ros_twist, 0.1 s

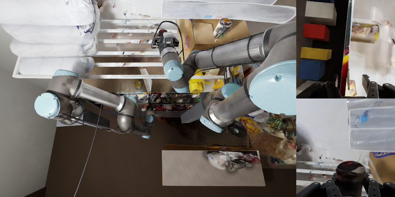R 342 -135 806, 91 2 -41, 2 -100 0, 53. L 256 -66 5, 100 -4 -2, 2 10 100, 55. Camera -190 -20 1434, 28 -2 -96, -7 -100 0

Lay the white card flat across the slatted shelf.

right_twist: {linear: {x: 0.000, y: 0.000, z: 0.000}, angular: {x: 0.00, y: 0.00, z: 0.00}}
right_gripper: {position: 0.012}
left_twist: {linear: {x: 0.000, y: 0.000, z: 0.000}, angular: {x: 0.05, y: -0.01, z: -0.03}}
left_gripper: {position: 0.014}
